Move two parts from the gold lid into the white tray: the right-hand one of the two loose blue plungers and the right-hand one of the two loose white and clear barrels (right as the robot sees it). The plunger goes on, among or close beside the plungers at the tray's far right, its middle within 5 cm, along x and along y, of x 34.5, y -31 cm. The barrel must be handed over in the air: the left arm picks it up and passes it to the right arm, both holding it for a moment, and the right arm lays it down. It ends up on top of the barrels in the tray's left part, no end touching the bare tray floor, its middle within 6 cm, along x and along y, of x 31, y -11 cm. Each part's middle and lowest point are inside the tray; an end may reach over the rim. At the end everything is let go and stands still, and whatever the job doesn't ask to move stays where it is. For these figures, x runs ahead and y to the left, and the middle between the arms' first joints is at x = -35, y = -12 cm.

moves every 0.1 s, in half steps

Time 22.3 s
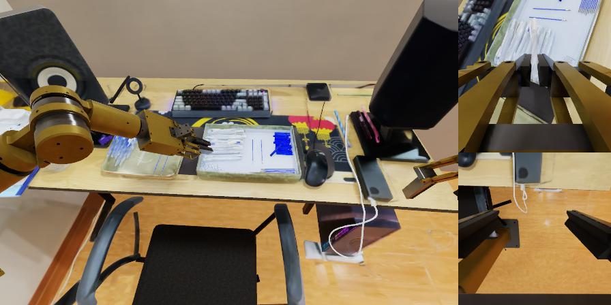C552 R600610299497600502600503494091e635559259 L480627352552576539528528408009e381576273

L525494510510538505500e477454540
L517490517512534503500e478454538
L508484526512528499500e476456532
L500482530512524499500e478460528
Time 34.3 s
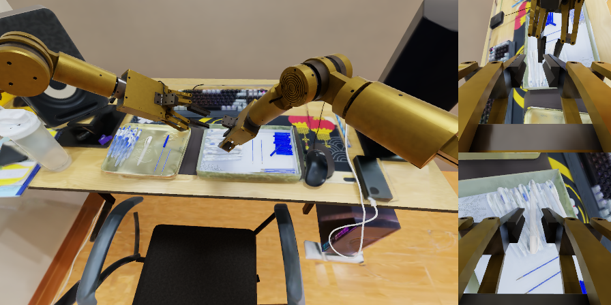C552 R490632363465583544541472586026e570546272 L479607361566568531494546412027e367555286

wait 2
R502488498
R504476496
R506470498
R506470498
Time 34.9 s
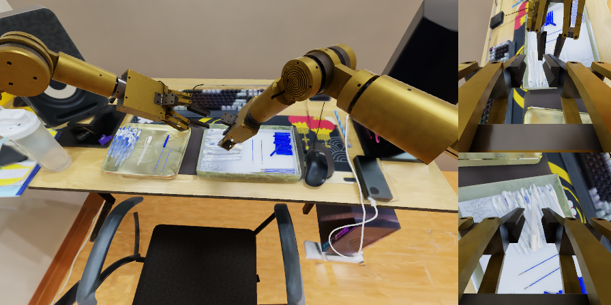C552 R490629362465583543541472587026e572546273 L479607361566568531494546412027e367555286

R504482500
R504482500
R506476496
R506470496
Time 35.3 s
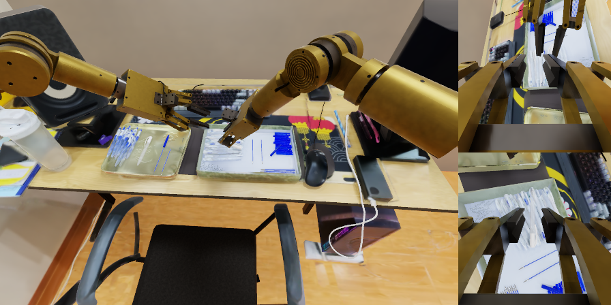C552 R490624361465583544541472587026e574544274 L479607361566568531494546412027e367555286

R506470498
R504480500
R502492502
hold
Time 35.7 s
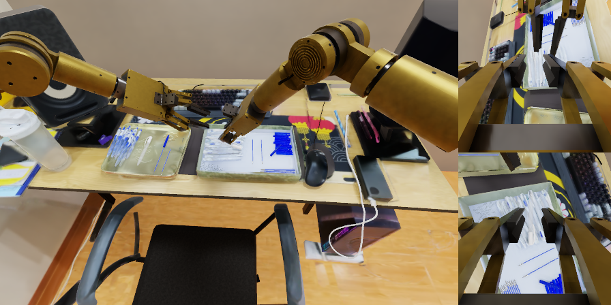C552 R491620360465583544541472587026e576543274 L479607361566568531494546412027e367555286

hold
hold
hold
hold
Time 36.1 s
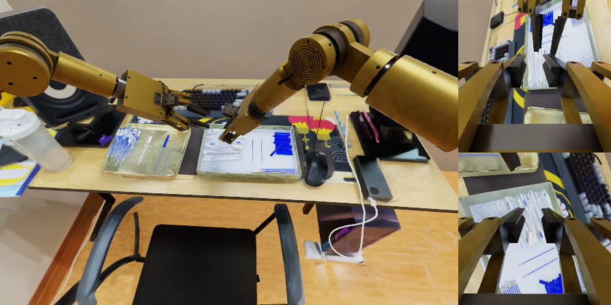C552 R491620360465583544541472587026e576543274 L479607361566568531494546412027e367555286

hold
hold
hold
hold
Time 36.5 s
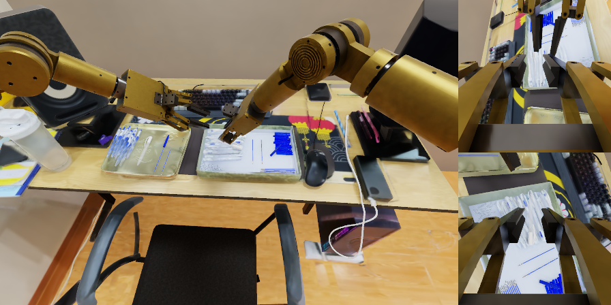C552 R491620360465583544541472587026e576543274 L479607361566568531494546412027e367555286

hold
hold
hold
hold
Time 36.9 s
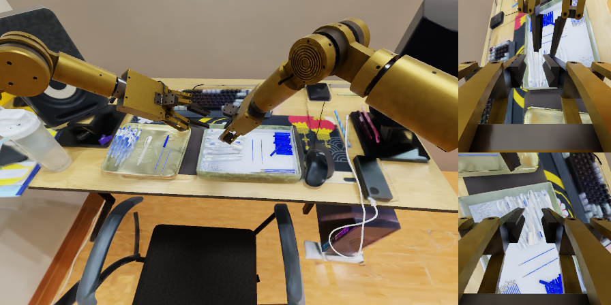C552 R491620360465583544541472587026e576543274 L479607361566568531494546412027e367555286

done
